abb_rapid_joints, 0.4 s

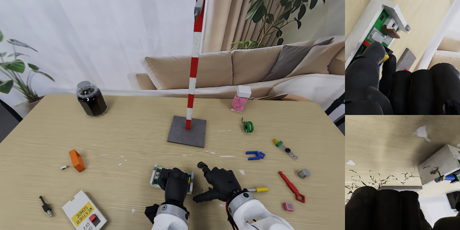R joints -117 -78 82 -110 -76 -6 12, 356 -120 44, 13 68 -72, -98 20 1, 86, tips -28 -86 212, -12 -205 208, -4 -128 129, 4 -129 100, 23 -132 101. L joints 76 -69 -15 -100 131 26 -54, 360 5 61, 32 27 -91, 93 -27 25, 11, tips -6 152 189, 1 159 179, -21 139 96, -6 135 87, 10 128 81. Camera 161 -12 621, 68 1 -74, 0 -100 -1
T_ROB_R: MoveAbsJ [-116.6,-78.2,81.6,-109.5,-76.2,-6.1,11.8], vmax, fine, tool0;
T_ROB_R: g_MoveTo 86.0;
T_ROB_R: Set_thumb [-28.0,-85.6,212.3];
T_ROB_R: Set_index [-11.5,-204.9,208.3];
T_ROB_R: Set_middle [-4.1,-128.2,128.6];
T_ROB_R: Set_ring [4.4,-128.6,100.2];
T_ROB_R: Set_little [23.4,-131.8,101.2];
T_ROB_L: MoveAbsJ [76.5,-68.9,-14.9,-99.6,130.6,25.8,-54.5], vmax, fine, tool0;
T_ROB_L: g_MoveTo 10.5;
T_ROB_L: Set_thumb [-6.0,151.6,189.2];
T_ROB_L: Set_index [1.3,158.9,179.3];
T_ROB_L: Set_middle [-20.7,138.6,96.1];
T_ROB_L: Set_ring [-5.9,135.0,86.8];
T_ROB_L: Set_little [10.4,127.8,80.7];

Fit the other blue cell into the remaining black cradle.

T_ROB_R: MoveAbsJ [-113.7,-79.6,80.0,-102.4,-77.5,-6.8,7.1], vmax, fine, tool0;
T_ROB_R: g_MoveTo 88.5;
T_ROB_R: Set_thumb [-27.2,-86.3,212.4];
T_ROB_R: Set_index [-10.8,-204.1,208.3];
T_ROB_L: g_MoveTo 0.0;
T_ROB_L: Set_thumb [-6.3,151.5,189.2];
T_ROB_L: Set_index [1.2,159.1,179.4];
